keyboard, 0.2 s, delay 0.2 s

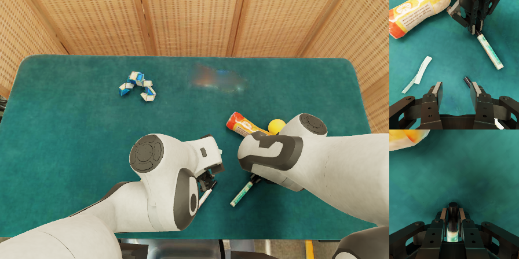R 222 836 160, -18 97 -19, 73 0 -69, 14. L 45 712 158, 38 92 12, 30 0 -95, 38. Camera 858, 1 93 37, 100 -1 0

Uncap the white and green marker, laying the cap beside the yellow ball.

R> a1 r26 w2 e1 x14
